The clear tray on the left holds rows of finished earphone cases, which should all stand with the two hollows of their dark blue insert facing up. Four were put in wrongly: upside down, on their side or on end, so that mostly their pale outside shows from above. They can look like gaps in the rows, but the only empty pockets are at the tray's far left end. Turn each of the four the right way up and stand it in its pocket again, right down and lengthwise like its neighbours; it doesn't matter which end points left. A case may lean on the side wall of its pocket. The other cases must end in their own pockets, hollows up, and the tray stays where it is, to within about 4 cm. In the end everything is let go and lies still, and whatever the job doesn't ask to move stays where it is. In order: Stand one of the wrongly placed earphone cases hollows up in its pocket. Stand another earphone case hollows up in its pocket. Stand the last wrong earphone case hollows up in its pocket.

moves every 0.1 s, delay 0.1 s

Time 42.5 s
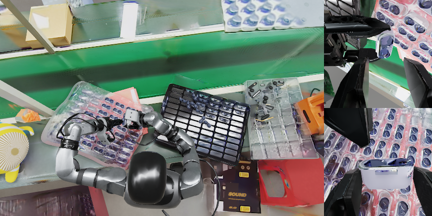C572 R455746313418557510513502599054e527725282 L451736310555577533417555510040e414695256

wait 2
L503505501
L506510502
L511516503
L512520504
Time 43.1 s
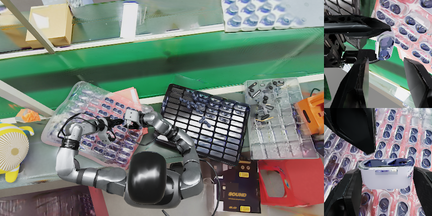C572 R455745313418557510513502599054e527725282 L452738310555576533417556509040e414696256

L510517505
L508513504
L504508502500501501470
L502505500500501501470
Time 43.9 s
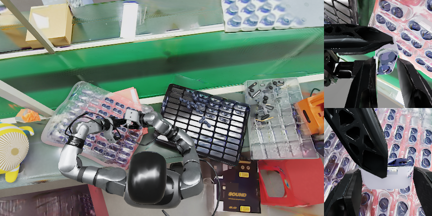C572 R455746313418557510513501599056e528724282 L456743312555576533417555510023e414699258

R508494498500500500512 L496493496
R517489497 L490486494
R523484496 L471487497497488505490
R524484495 L455491503495476510490
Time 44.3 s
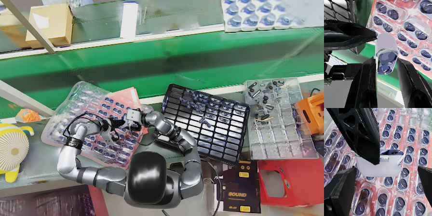C572 R458743313418557510513500599069e530724282 L452742311553578533416553508023e414697257

R516490496 L440502510493463516490
R507496497 L435511513491457518490
L431515515491453519490
L428517514490451520490
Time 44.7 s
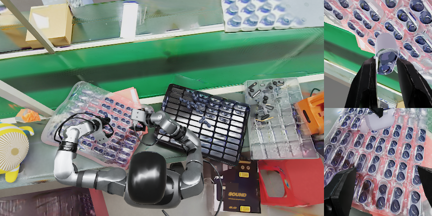C572 R463739312418557510512500599069e534723283 L432743314519589541412534468023e414694253

R502501501 L428517514490451521490
R502501501 L426516513491450521490
L433521511493457519490
L440529507494464518490e513533528
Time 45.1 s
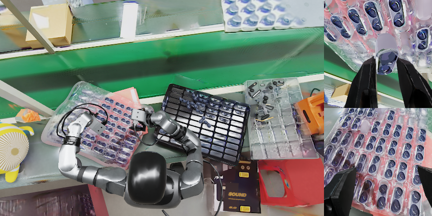C572 R463739312418556510512501599069e534723282 L410750319478593529438509422023e415700260

L461529502496478512490e510528518
L476524500499489507490
L487508500502496504490
L494502502502499503490
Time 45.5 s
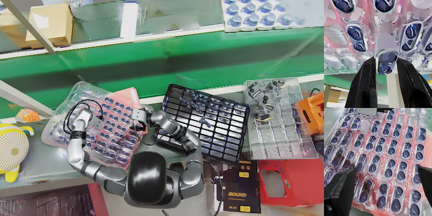C572 R463739312418557510513501599069e534723282 L398761319461591515459498409023e418709266

L497498502
L497497502
L498497502
L498498501
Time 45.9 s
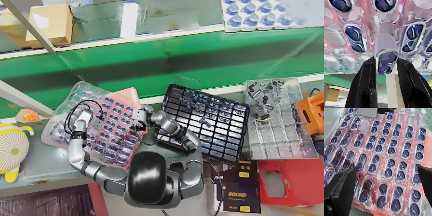C572 R463740312418557510513501599069e535723282 L398762320460590516460498408023e418709266

L498498501
L499498501
L498498500
L499499501
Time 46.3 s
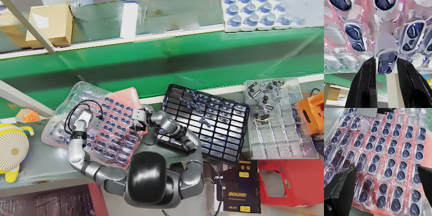C572 R463740312418557510513501599069e535723282 L397762320459590516460498409023e418709266

hold
hold
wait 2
L501508499
L500515498
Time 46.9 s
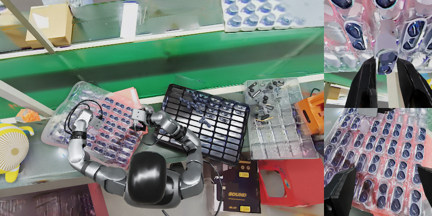C572 R463740312418557510513501599069e535723282 L397761320459590517459498409023e418710266

L499523497
L498527497
L497523497
L497517497
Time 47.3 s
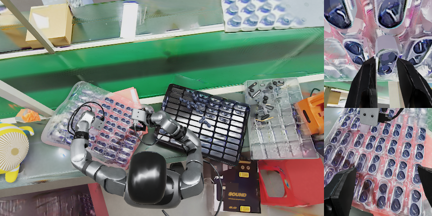C572 R463740312418557510513501599069e535723282 L398769320460590517459499409023e419712267

L498510498499500501514
L498505497499500501507
L500505497
L500503497
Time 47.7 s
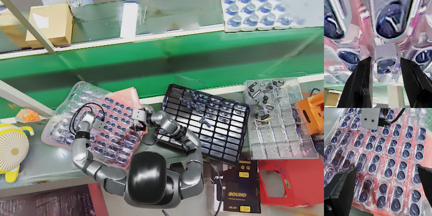C572 R463740312418557510513501599069e535723282 L397771320459590517460499409031e420714268

L499502497
L499502497
L499501498
L499501498
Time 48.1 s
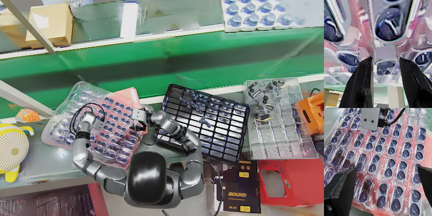C572 R463740312418557510513501599069e535723282 L397772320459590517459499409030e420714268

L499501498
hold
hold
hold
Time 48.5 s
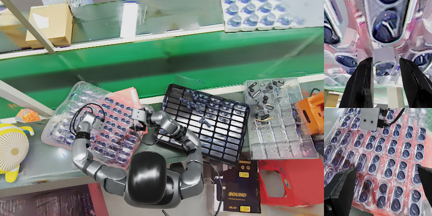C572 R463740312418557510513501599069e535723282 L397772319459590517459498409030e420714267

L500491500
L500483500
L509475491500500498494
L519471484500500496494
L531481472500499494500
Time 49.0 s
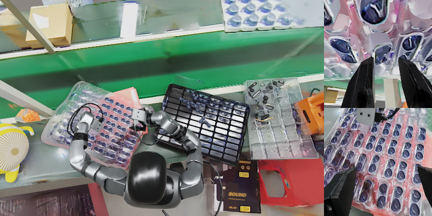C572 R463740312418557510513501599069e535723282 L396766316457589515460496408026e417711264

L539492466500499493500
L537500471500499492500
L530499481501499493500
L517499492501499496500
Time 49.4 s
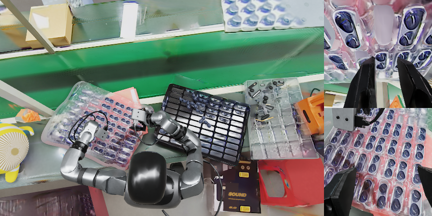C572 R463740312418557510513501599069e535723282 L406763305461591513461496408024e413704256

L509499497
L504499501
L502500501
hold
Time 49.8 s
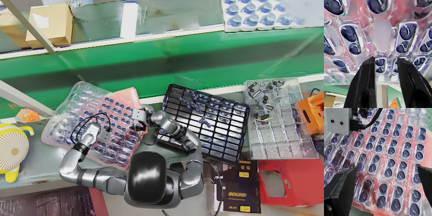C572 R463740312418557510513501599069e535723282 L409763303463592513461497408024e413703255

hold
hold
hold
hold
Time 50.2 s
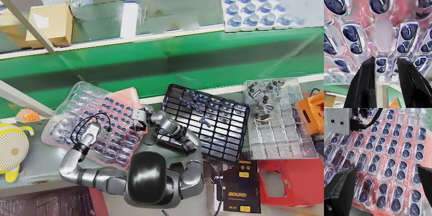C572 R463740312418557510513501599069e535723282 L409763304463592514461498408024e413703255

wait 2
L500507500499500499500
L500514500499500498500
L499520500
L497523500499500500500
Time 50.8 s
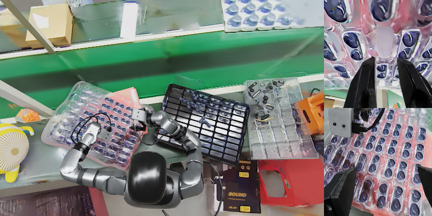C572 R463740312418557510513501599069e535723282 L410766304466593512462498408024e413705255

L496519501
L495514501
L496507501
L497503501
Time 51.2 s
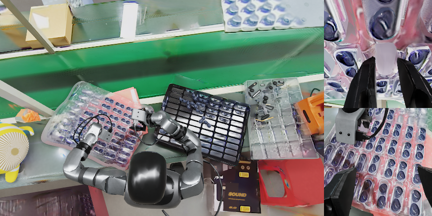C572 R463740312418557510513501599069e535723282 L410772304467594511463498407024e414709256

L497501500500501501486
L499500500500501501486
L499500500500501501489
L499500500500501501490
